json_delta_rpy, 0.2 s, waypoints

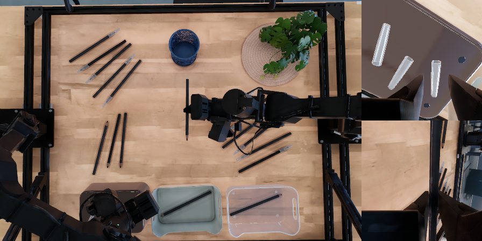R 44 -5 99, 2 85 -52, 1 52 85, 8. L -231 165 108, 0 0 -100, 49 -87 0, 24. Camera -19 12 859, 4 1 -100, -2 -100 -1

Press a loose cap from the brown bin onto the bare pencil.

{"right": {"position": {"x": 0.0, "y": -0.1, "z": -0.2}, "grip": 0.00}, "left": {"position": {"x": 0.0, "y": 0.3, "z": -4.1}, "rotation": {"roll": 0.1, "pitch": -0.1, "yaw": -0.1}, "grip": 0.29}}
